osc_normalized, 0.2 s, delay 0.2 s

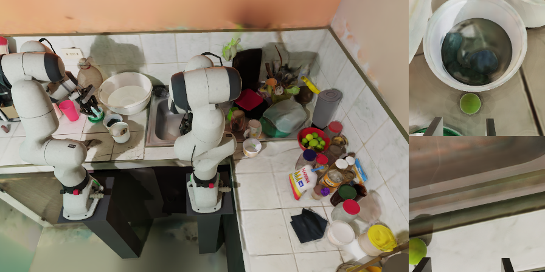R 279 -263 104, -15 1 -99, -21 -98 2, 61. L 485 333 89, -7 -35 -93, -96 26 -2, 39. Camera -599 -267 1189, 62 -3 -78, -5 -100 0

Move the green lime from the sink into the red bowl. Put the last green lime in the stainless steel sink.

[-0.021, 0.096, -0.032, 0.000, 0.000, 0.000, -0.40, -0.001, -0.002, -0.001, 0.000, 0.000, 0.000, 0.12]
